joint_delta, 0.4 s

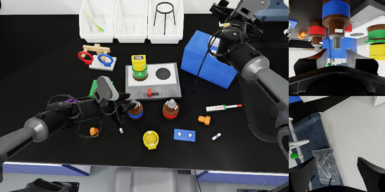R joints 20 105 -85 -83 39 112, 530 -250 281, 91 -34 -25, 40 87 29, 85. L joints -14 83 -32 82 -36 -54, 289 93 119, 47 -73 -50, 84 54 1, 36. Camera -9 4 697, 48 6 -87, 4 -100 -4

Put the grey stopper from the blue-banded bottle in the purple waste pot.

R500500500500500500501 L486541507422514563499
